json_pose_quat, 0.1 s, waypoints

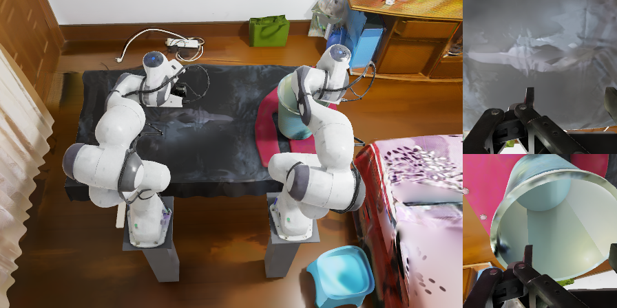R 351 -389 378, 36 2 -93, 23 97 11, 75. L 386 187 314, 31 -8 -95, 10 99 -5, 70. Camera -720 10 1599, 54 -4 -84, -5 -100 1
{"right": {"position": [0.351, -0.389, 0.378], "rotation": [0.181, 0.124, 0.975, 0.035], "gripper": 0.075}, "left": {"position": [0.386, 0.187, 0.314], "rotation": [0.158, 0.046, 0.986, -0.031], "gripper": 0.070}}

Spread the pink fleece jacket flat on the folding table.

{"right": {"position": [0.352, -0.399, 0.377], "rotation": [0.159, 0.172, 0.971, 0.047]}, "left": {"position": [0.400, 0.136, 0.298], "rotation": [0.163, 0.038, 0.985, -0.037]}}
